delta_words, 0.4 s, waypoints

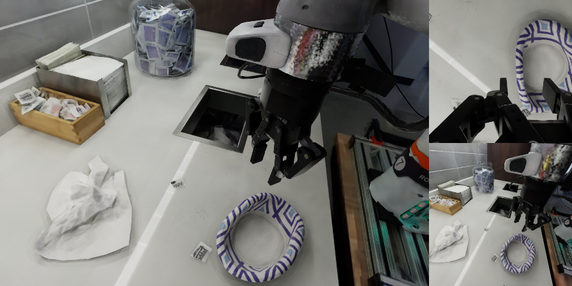R 110 271 254, 0 100 -1, 46 -1 -89, 45. Camera 400, 7 67 74, 99 -10 0

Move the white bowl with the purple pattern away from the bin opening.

R left 19 down 43 near 18 tipaway 2 ccw 8 tipleft 1 open 1
